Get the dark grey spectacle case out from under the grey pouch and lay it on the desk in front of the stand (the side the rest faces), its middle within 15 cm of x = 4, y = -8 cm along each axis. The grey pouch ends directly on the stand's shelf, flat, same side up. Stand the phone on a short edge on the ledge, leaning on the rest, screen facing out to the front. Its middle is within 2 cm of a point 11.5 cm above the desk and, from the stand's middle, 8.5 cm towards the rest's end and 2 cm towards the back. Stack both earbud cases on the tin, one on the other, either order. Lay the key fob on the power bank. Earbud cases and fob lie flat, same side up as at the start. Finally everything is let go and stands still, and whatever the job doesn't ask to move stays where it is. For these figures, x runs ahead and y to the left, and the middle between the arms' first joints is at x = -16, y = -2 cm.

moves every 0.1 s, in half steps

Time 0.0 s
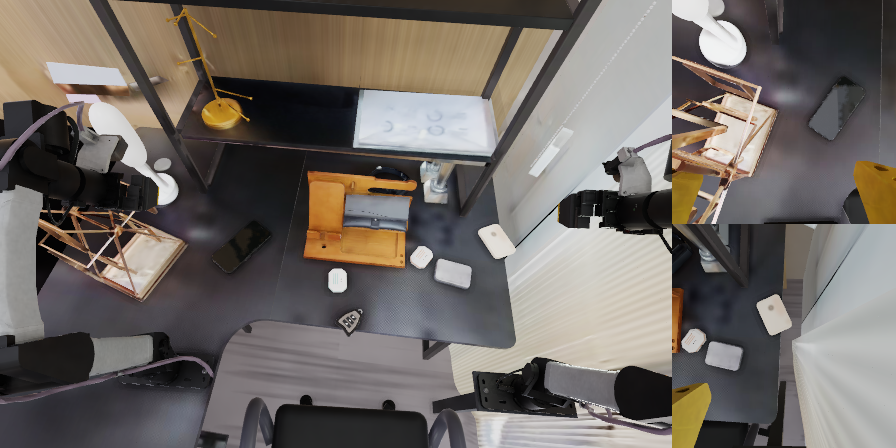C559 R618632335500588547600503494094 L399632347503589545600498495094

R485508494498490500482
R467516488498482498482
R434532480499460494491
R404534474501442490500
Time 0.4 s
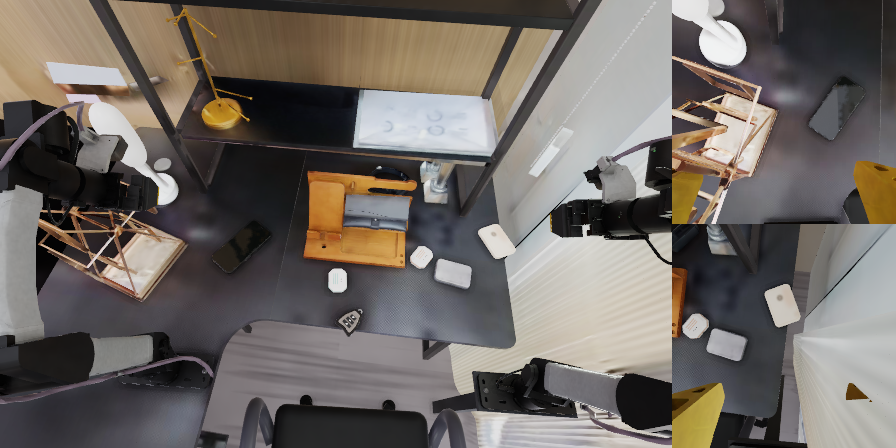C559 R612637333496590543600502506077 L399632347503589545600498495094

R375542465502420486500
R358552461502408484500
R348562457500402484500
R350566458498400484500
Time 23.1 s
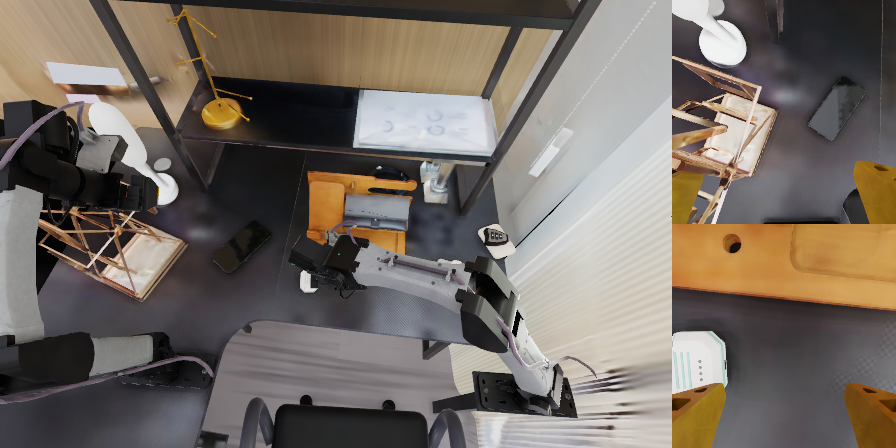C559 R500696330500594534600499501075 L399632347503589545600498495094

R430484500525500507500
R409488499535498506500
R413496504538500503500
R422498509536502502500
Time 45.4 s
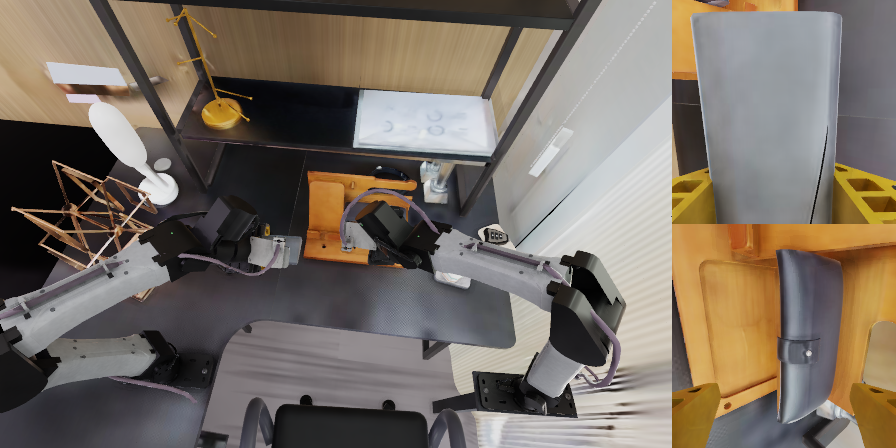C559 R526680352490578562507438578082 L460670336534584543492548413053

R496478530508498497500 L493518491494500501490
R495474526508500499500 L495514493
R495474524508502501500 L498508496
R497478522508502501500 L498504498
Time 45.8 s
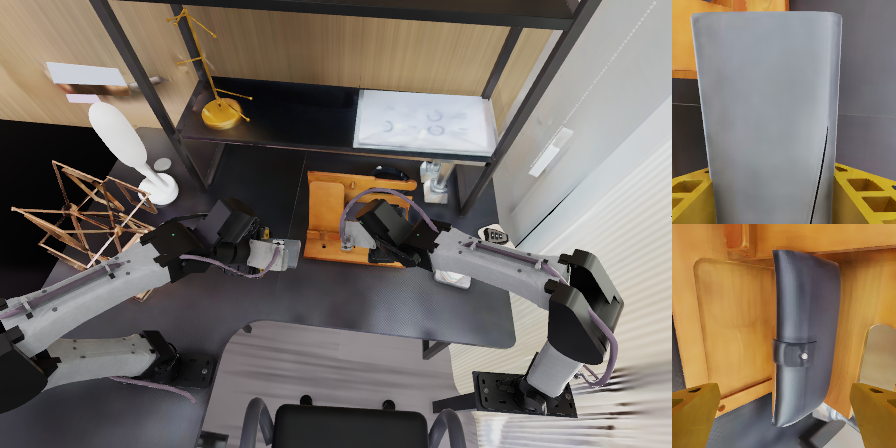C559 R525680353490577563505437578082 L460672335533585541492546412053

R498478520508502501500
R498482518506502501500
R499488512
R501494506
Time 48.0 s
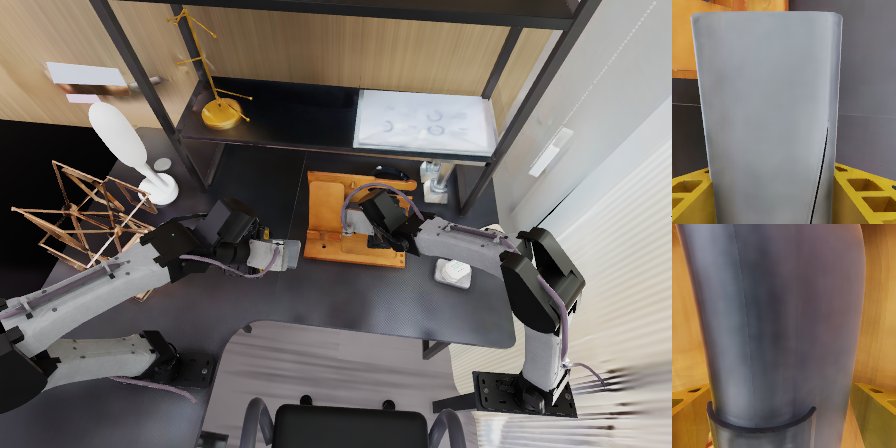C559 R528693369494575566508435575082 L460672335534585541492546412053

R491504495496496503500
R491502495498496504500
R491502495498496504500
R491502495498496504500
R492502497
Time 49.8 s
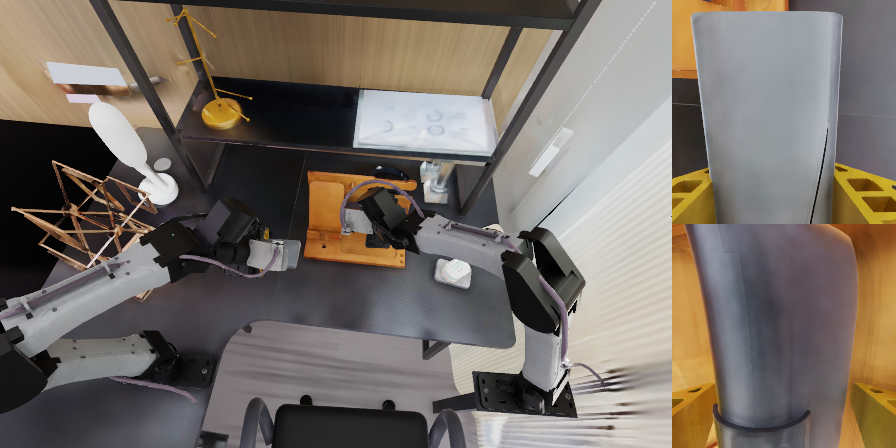C559 R526692369491577563507438578082 L460672335534585541492546412053

R493484475487500505500
R495484475485500506500
R495488471483500506500
R498494469481500506500
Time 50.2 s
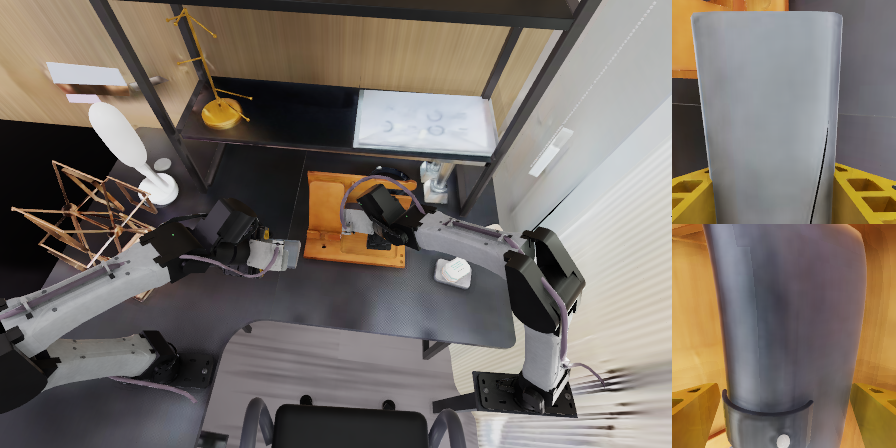C559 R527692366492581558507443582082 L460672335534585541492546412053

R496496469481500506500
R494498469483500506500
R493500473485500506500
R495500477489500507500
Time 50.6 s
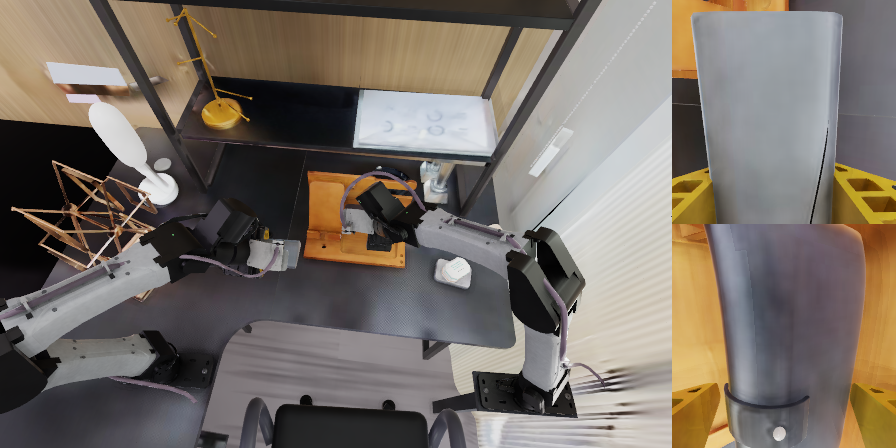C559 R527691365492584554508446584082 L460672335534585541492546412053

R494502481491500505500
R494502479491498505500
R496502479491498505500
R496504479489498505500
R496502481491498505500
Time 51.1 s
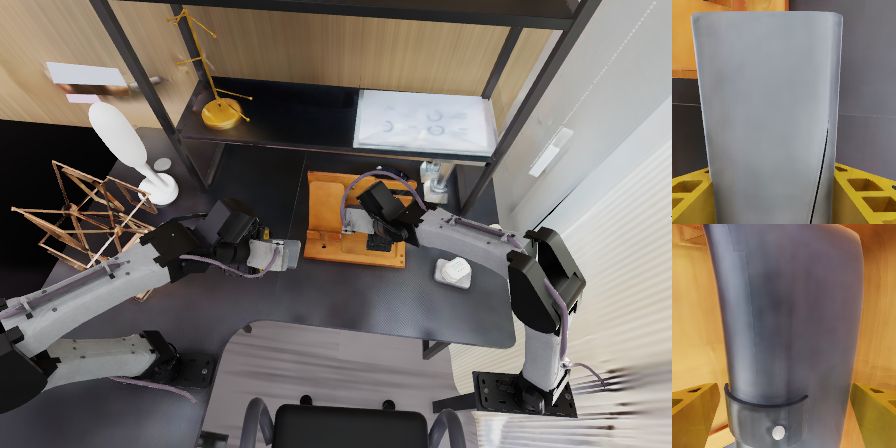C559 R527691364491584553509448585082 L460672335534585541492546412053

R498502484494498503500
R497502488
R499504492
R501504494
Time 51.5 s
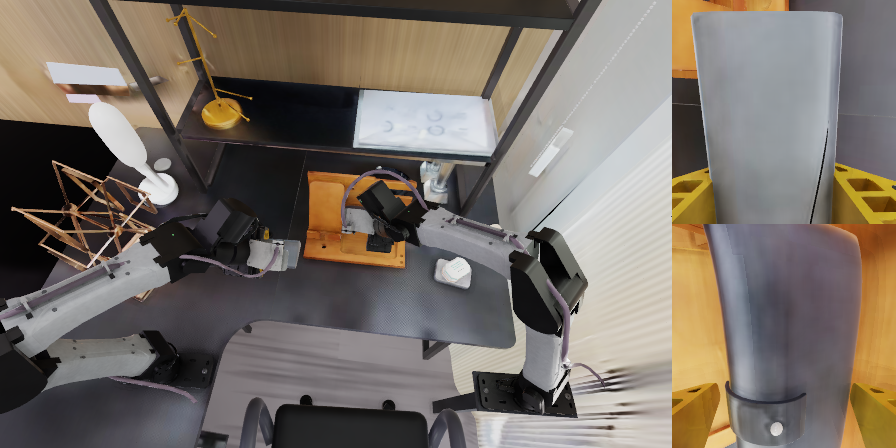C559 R526691363490585552510449586082 L460672335534585541492546412053

R501504494
R501504494
R501504494
R502504496
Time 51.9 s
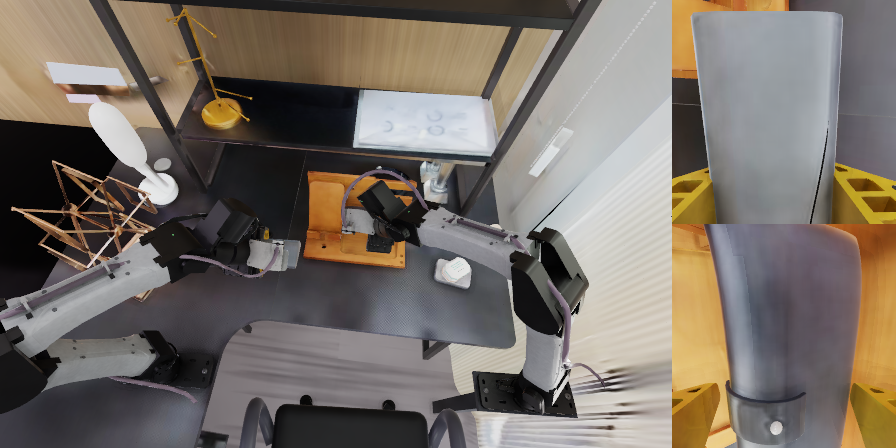C559 R526690363489585551510450586082 L460672335534585541492546412053

R502506498
R502506498
R502506498
R506510503492502497500
R509516507484502496500
R502504514478502499500
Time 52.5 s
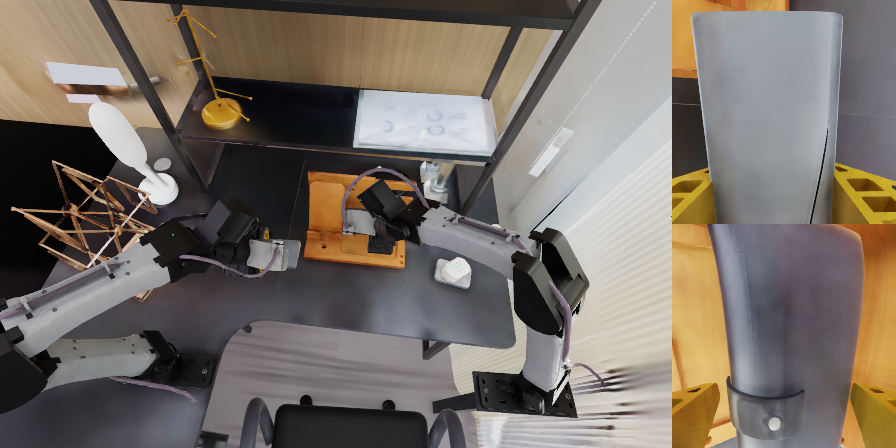C559 R527690361490588546508454589082 L460672335533585541492546412053

R493496523473500503500
R490500531481502506500
R488504533491502507500
R488508531497502506500
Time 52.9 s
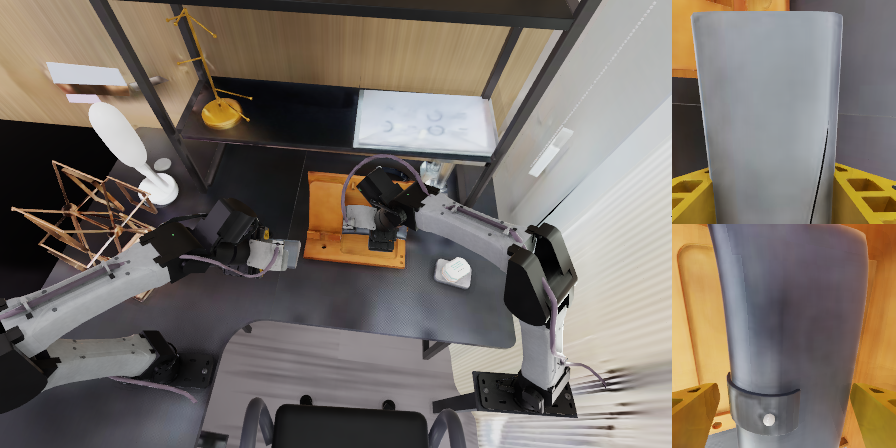C559 R527689361490593536507465593082 L460672335533585541492546412053

R491510527
R491508527
R493508525
R493508525
R493508525
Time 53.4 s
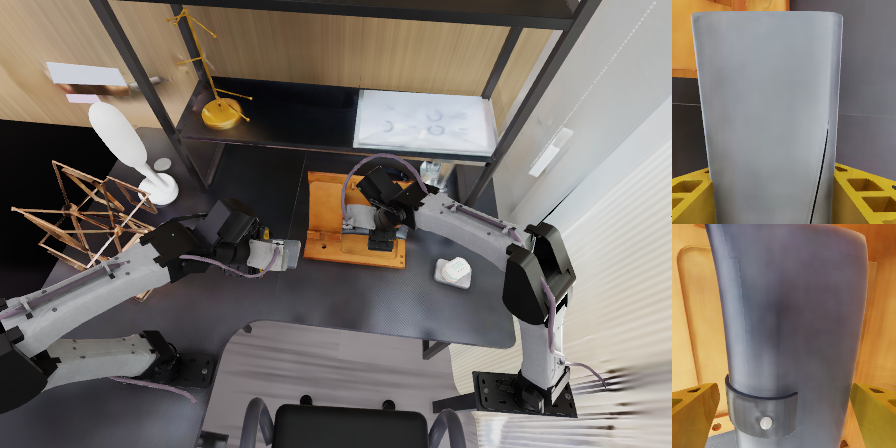C559 R526690361489593535507465594082 L460672335533585541492546412053

R493508525
R495506522
R498500516
R500492514506502501500
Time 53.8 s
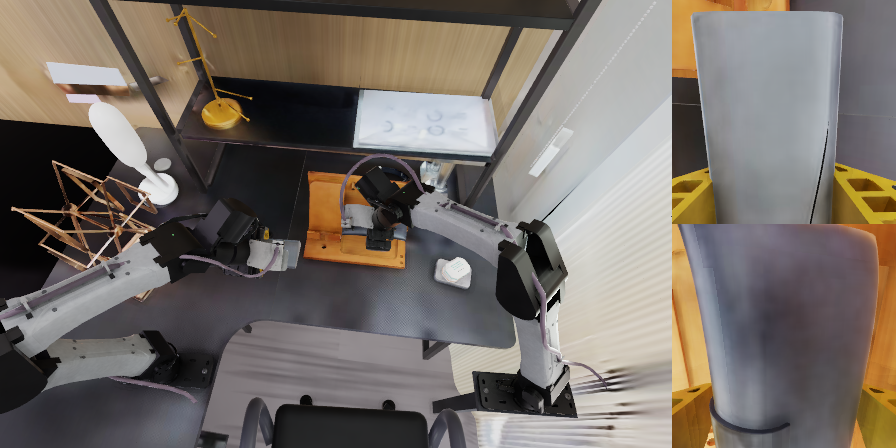C559 R525692363489594533508467594082 L460672335533585541492546412053

R501486512508502501500
R501486512508502501500
R503488510506502501500
R505488507
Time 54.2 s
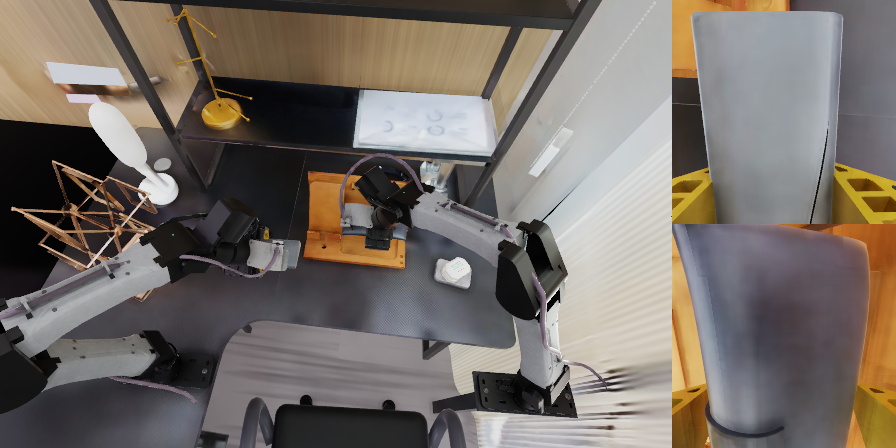C559 R525692363488593534508467594082 L460672335533585541492546412053

R505490507
R505490505
R505490505
R504492502
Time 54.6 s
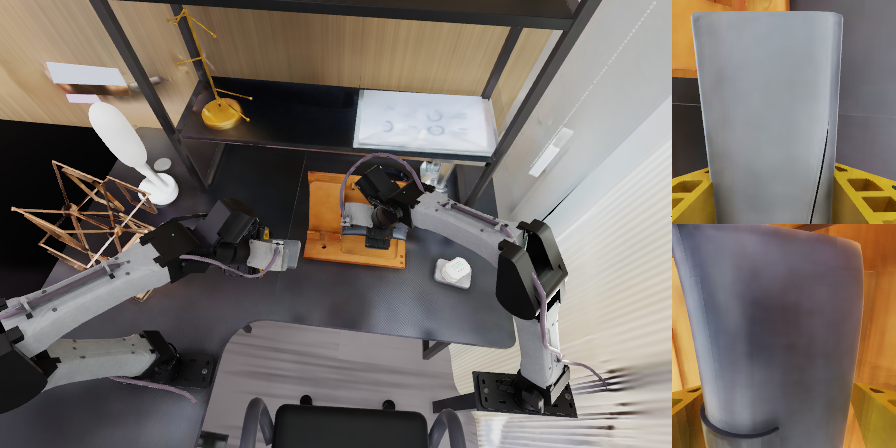C559 R525692364488593535508466594082 L460672335533585541492546412053

R504492502
R502492500
R502492500
R502492500
R502492500
R502492500
R502494500
R500494500
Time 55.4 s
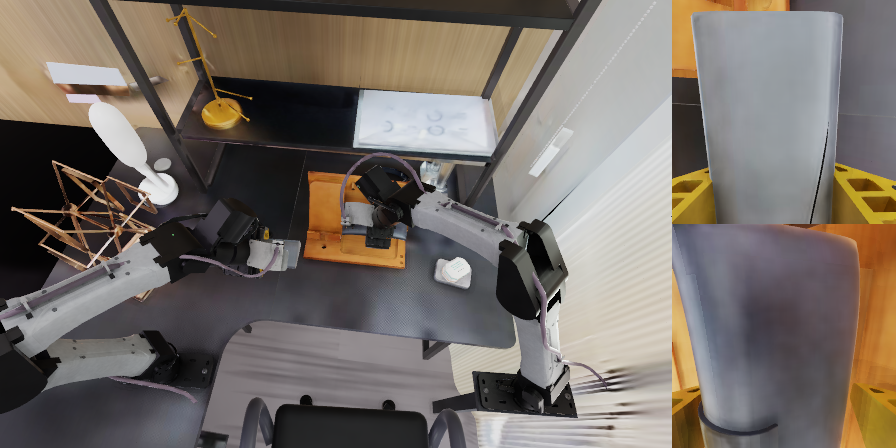C559 R525691364488593536509465593082 L460672335533585541492546412053

R500496498
hold
hold
hold
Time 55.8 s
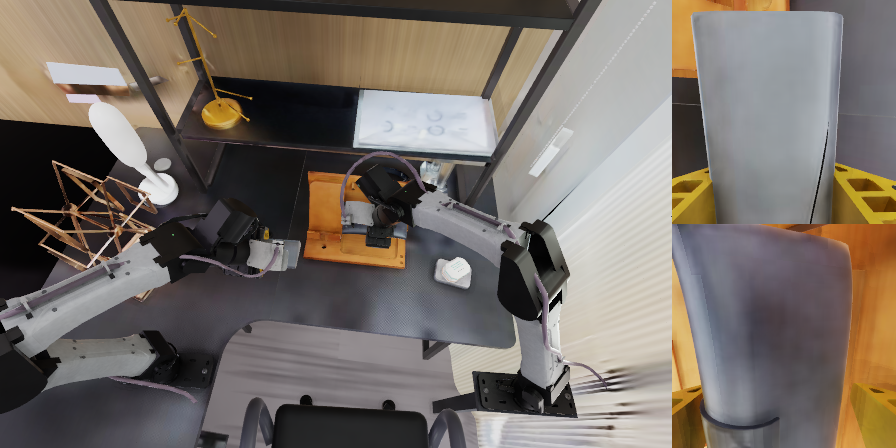C559 R525691364488592536509465593082 L460672335533585541492546412053

R500504498
R500504498
R500504498498500500480
R500504498498500500480
R500504498498500500488
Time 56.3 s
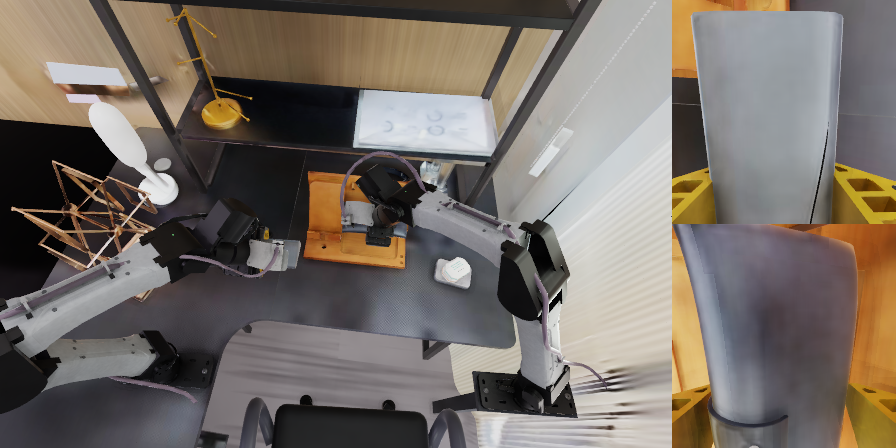C559 R525691364488592536509465593074 L460672335533585541492546412053

R500504498498500500488
R500504498498500500488
R495472505504500502490
R491442511507500507490
R491434505505500505490
R492430503505500505490
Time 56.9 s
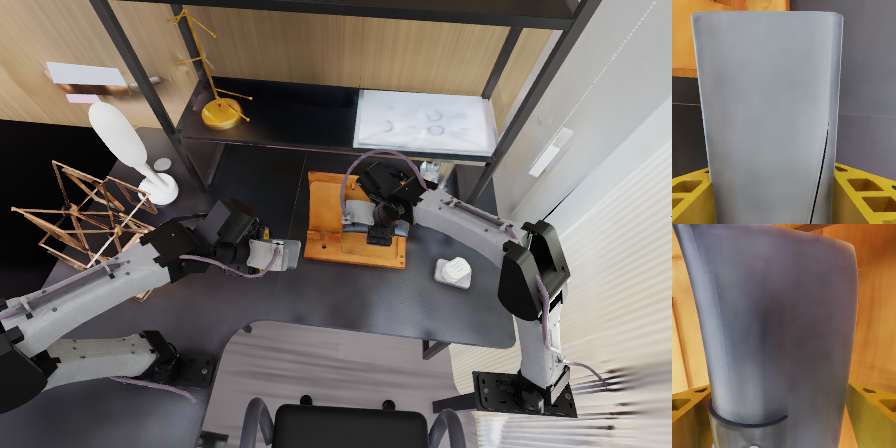C559 R526688363489593534508466594074 L460672335533585541492546412053

R493442475506500503490
R494458447502500500490
R494470417
R483482393
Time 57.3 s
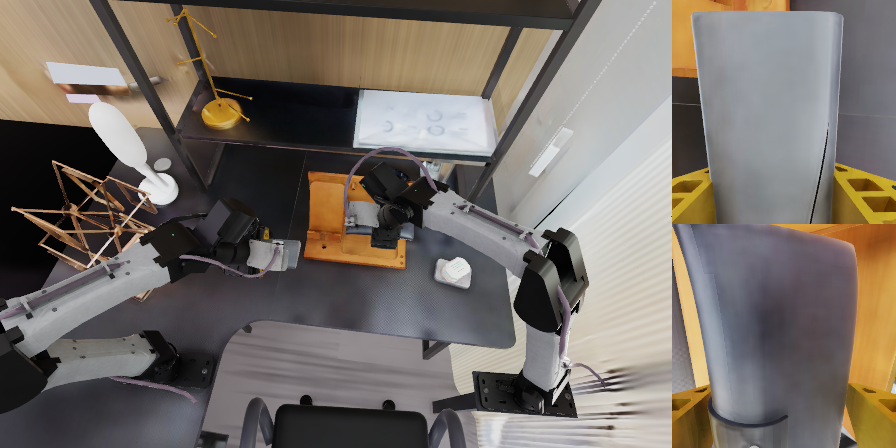C559 R527682356489593535508465593074 L460672335533585541492546412053

R475500378492500501490
R473512374483502504490
R472526370471504507490
R468538363461504507490
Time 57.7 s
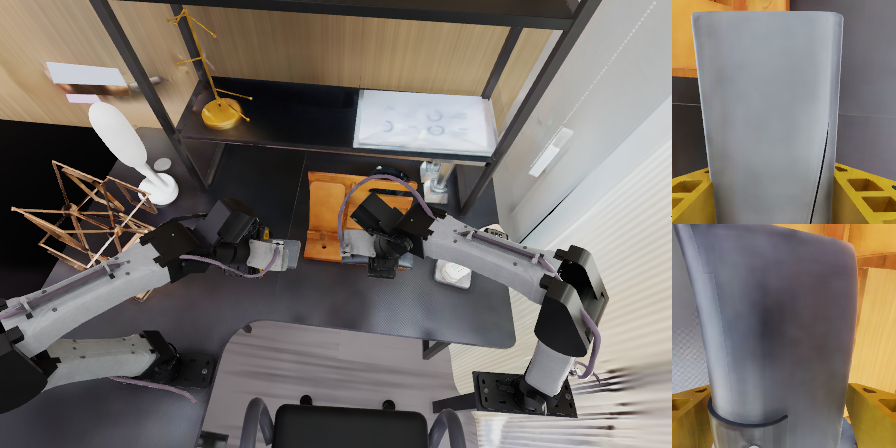C559 R524683336489596528506473596074 L460672335533585541492546412053

R469562377461504507490
R471580394463504506490
R478584429473504507490
R481582457483504508490
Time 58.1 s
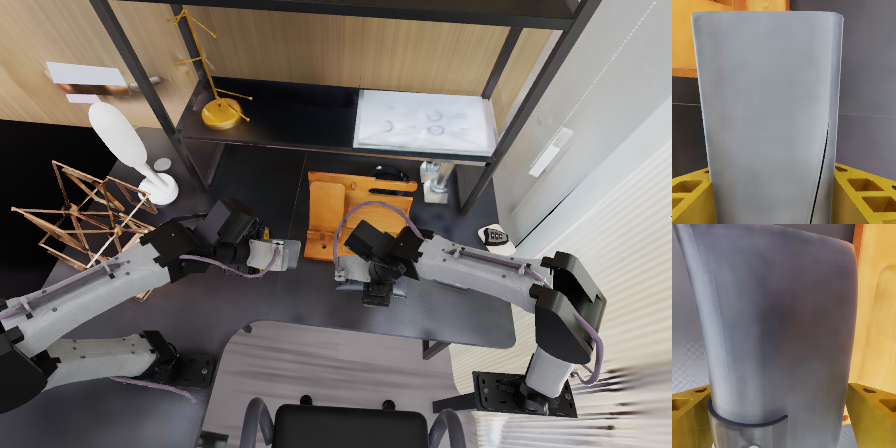C559 R521693324485598515509486599074 L460672335533585541492546412053

R487574470488502503490
R493566473488500499490
R493552477488500497490
R495542477489498495490
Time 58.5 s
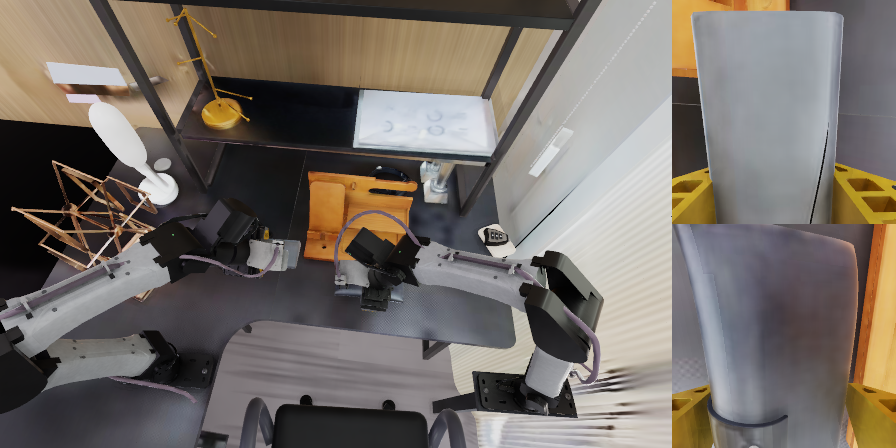C559 R520698323483598514510487599074 L460672335533585541492546412053

R495534477490498497490
R494532479490498497490
R494532479490498497490
R492530479490498497490
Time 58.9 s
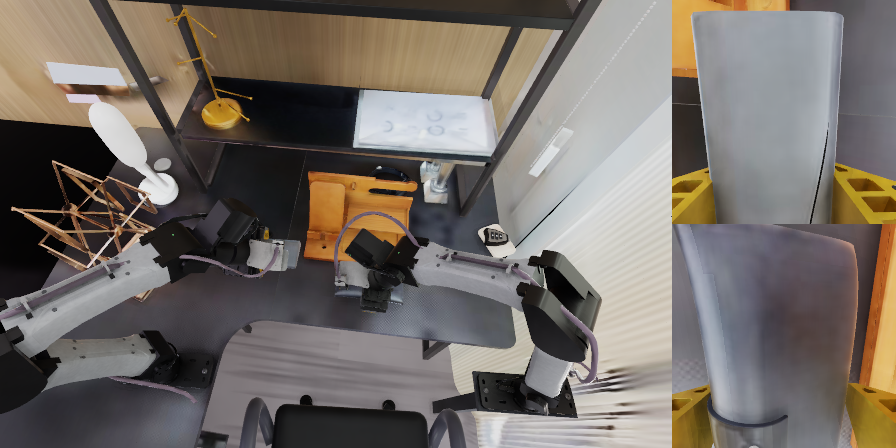C559 R520700323484598513510489599074 L460672335533585541492546412053

R494526481492498497490
R495516487
R497506494
hold
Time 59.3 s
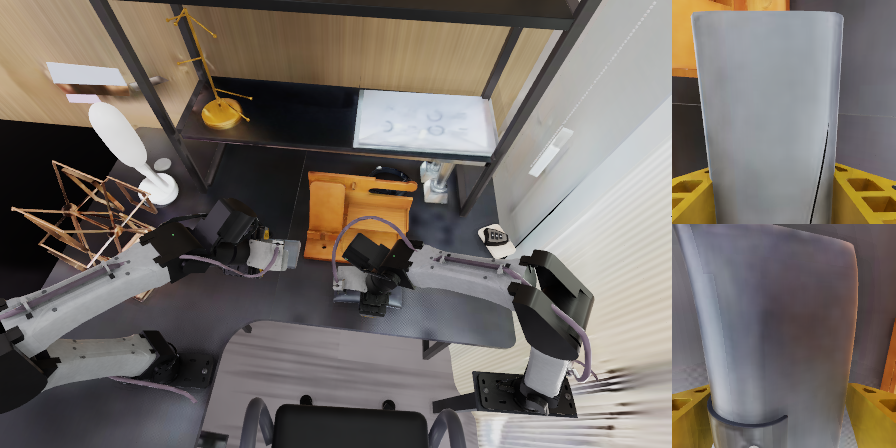C559 R520702321484598510509491599074 L460672335533585541492546412053

hold
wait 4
R500504500
R500506502
R502510500
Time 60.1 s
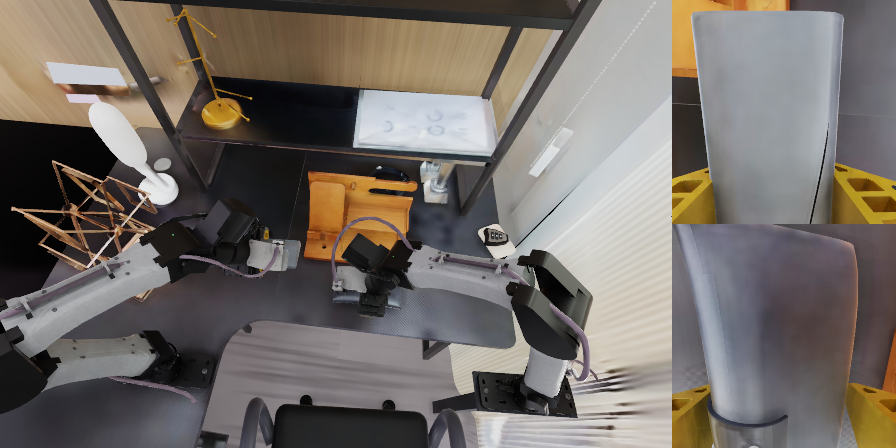C559 R519703321484598510509491599074 L460672335533585541492546412053

R502512500
R504508500
R502504500
R502500500500500498520
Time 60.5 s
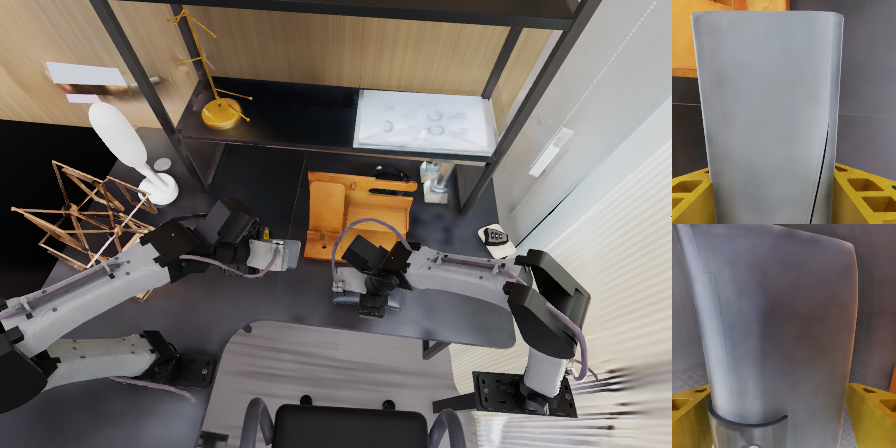C559 R519704321484598510509492599077 L460672335533585541492546412053

R502500500500500500520
R502500500500500500514
hold
hold
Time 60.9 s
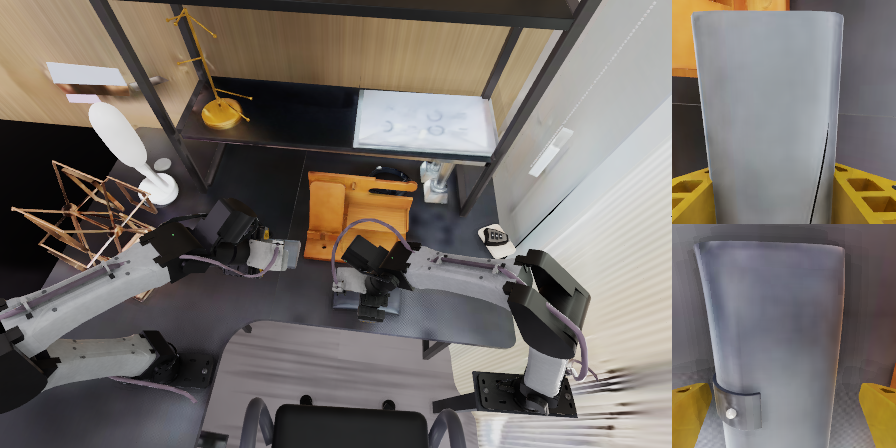C559 R519704321484598510509492599093 L460672335533585541492546412053

hold
R491472507503500504500
R482442514507500509500
R491420509507500507500
R493396509507500509500
R529392491507502507500
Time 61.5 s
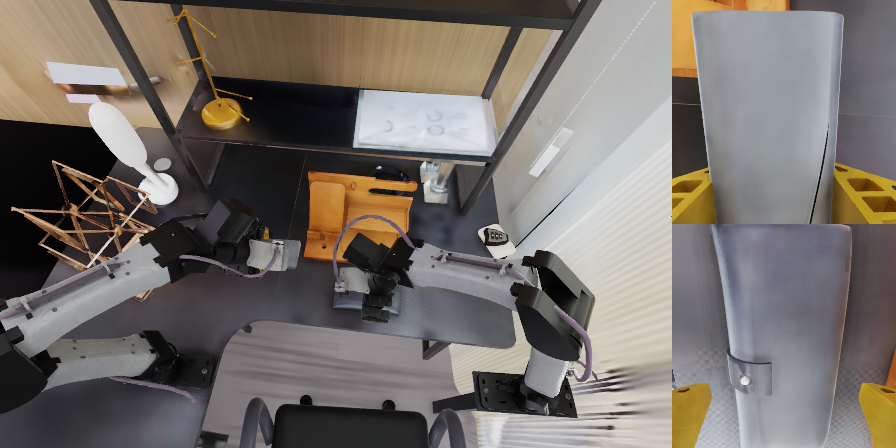C559 R522699319488599507509494599093 L460672335533585541492546412053

R563400477507500507500
R596406457505500507500 L521492507
R618418444 L541486513
R622422442505500505500 L578484520
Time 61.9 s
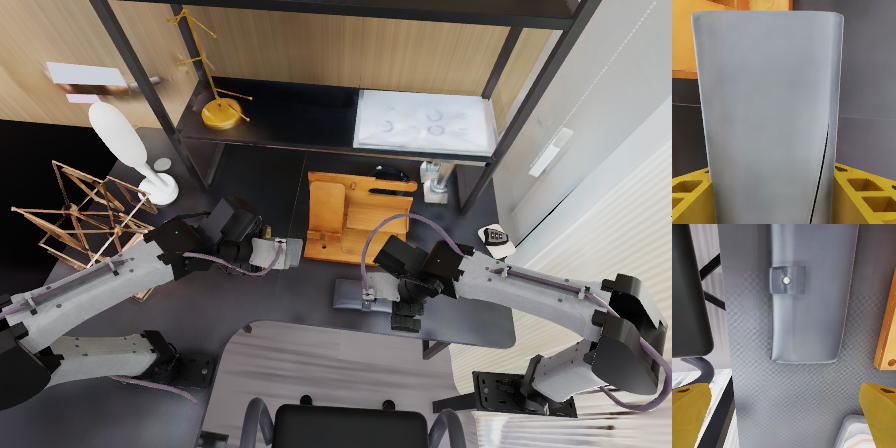C559 R538686309488599508508493599093 L462671337533585541492546412053

R620422444505500507500 L610482519498500498490
R605430452505500507500 L642486521496498498490
R589440460505500507500 L662486526494496497490
R562460473503500506500 L672496529494494497490
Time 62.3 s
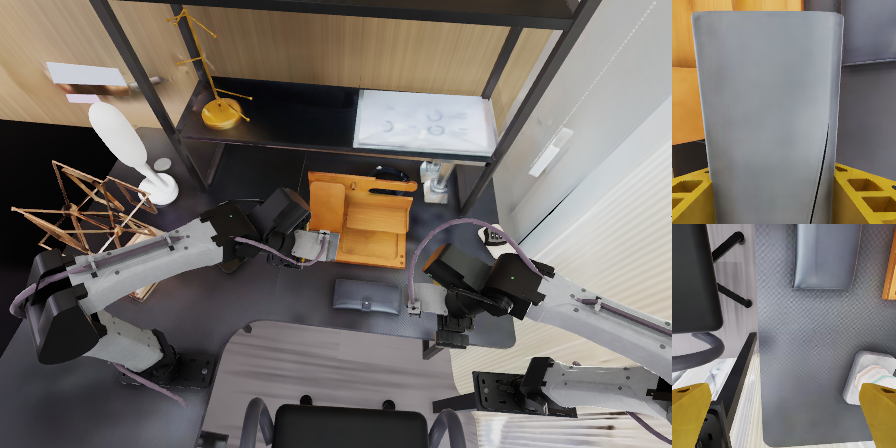C559 R555675300486599510509492599093 L486670340534586538489544411053

R544472483 L674504529494494497490
R525484493 L672518529494494497490
R514492498 L674528527494494497490
R510494499 L649536530494496497490
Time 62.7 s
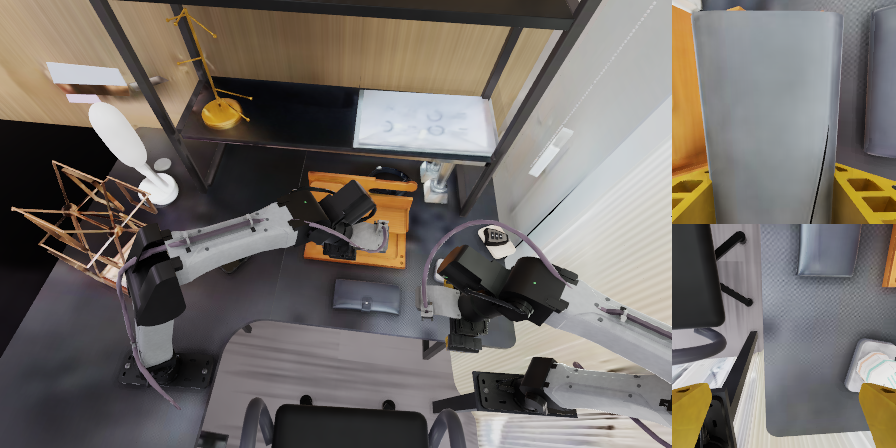C559 R558674298485598510509492599093 L514673345534587535491541409053

R510494499 L627540534496496498490
R508492501 L578542554
R508492501 L548544570
R506494501 L525540559
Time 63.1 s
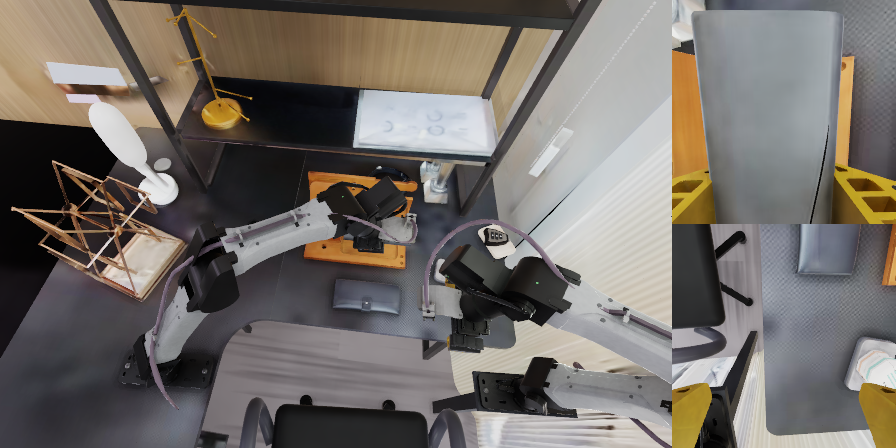C559 R559673298484598510509491599093 L527679354534587536493540409053

R504496500 L512536554
L509526527
L513518506498506502490
L515512496498506502490
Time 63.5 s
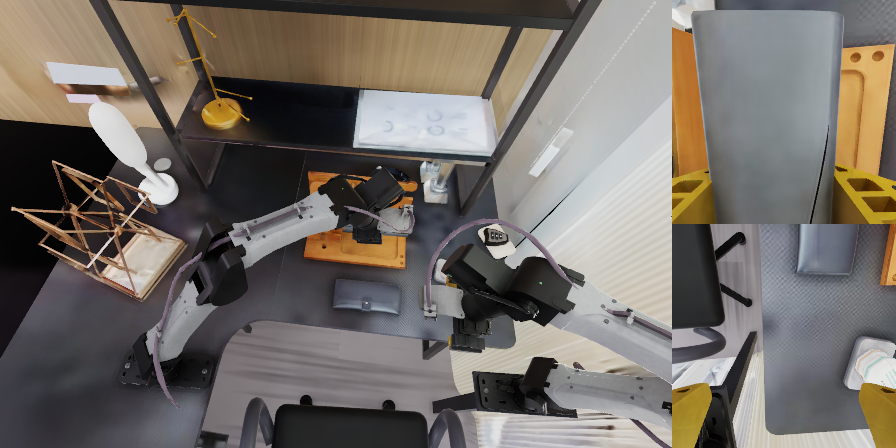C559 R559673298484598510509491599093 L526681359533587537495541409053

L515512496
L515516496
L513520494
L509518493
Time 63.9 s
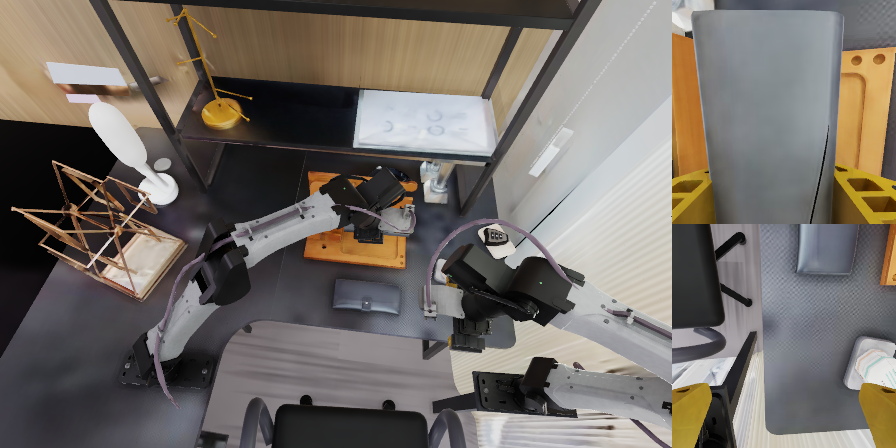C559 R559673298484598510509491599093 L527682360533587536494540409053

L507510495
L504502498
L504498498
hold
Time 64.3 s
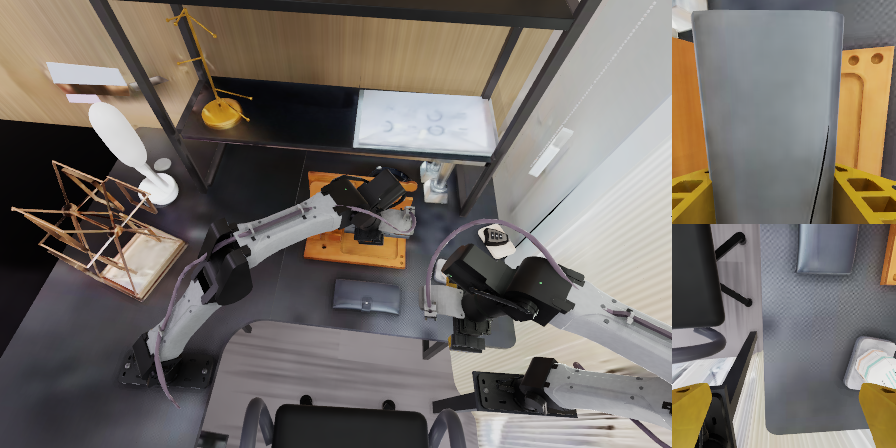C559 R559673298484598510509491599093 L527683360533588535493540408053

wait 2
L496516500498500502490
L490534501495500505490
L489540509
L490544515498500504490
L497528522500500500490
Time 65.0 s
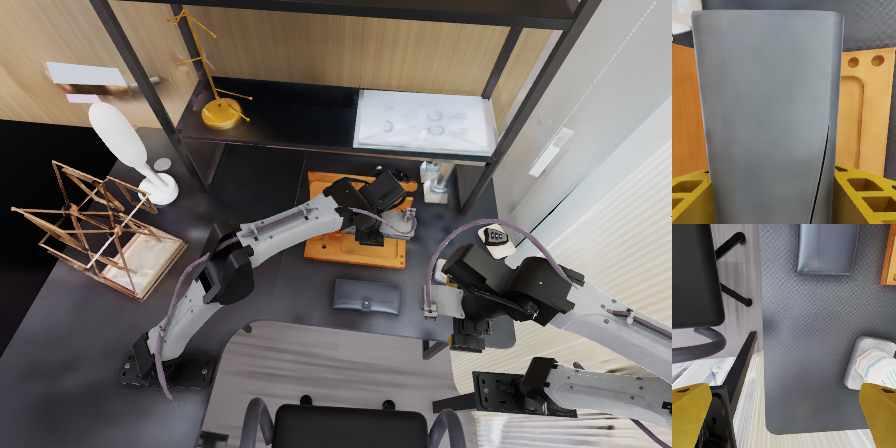C559 R559673298484598510509491599093 L528685360533588535492539408053

L498508530502498496490
L492512529500498498490
L492512529500498500490
L493514525
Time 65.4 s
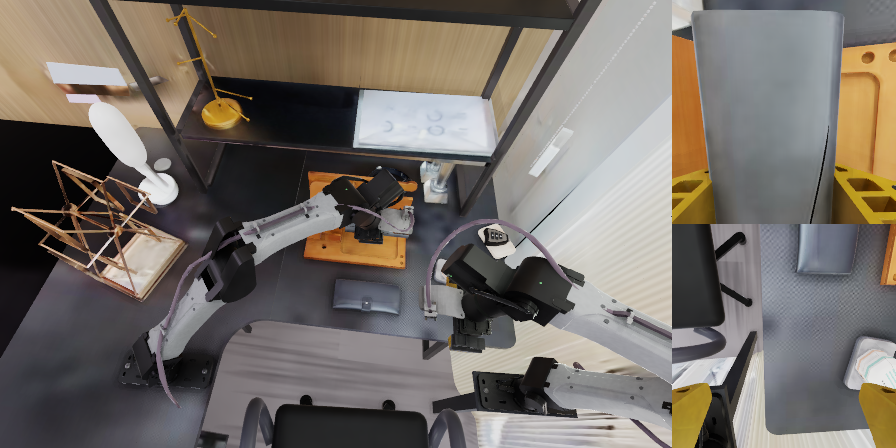C559 R559673298484598510509491599093 L528687363533588535492539408053

L494514519
L492512515
L492508513
L495506511
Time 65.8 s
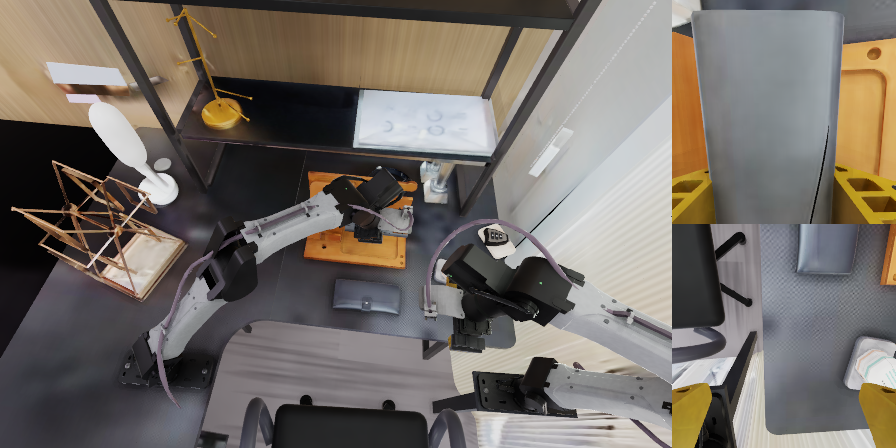C559 R559673298484598510509491599093 L528688363533588534491539408053

L495506511
L495506511
L495506511
L495506509
L495506505
L496506502
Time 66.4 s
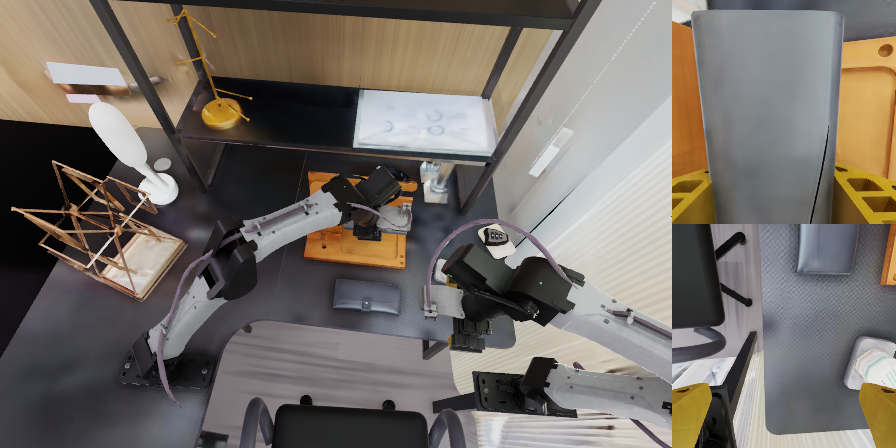C559 R559673298484598510509491599093 L527688365533588535493539408053

L498506498
L498506498
L496506498
L498506498
L496506498
L498504498
L498504498
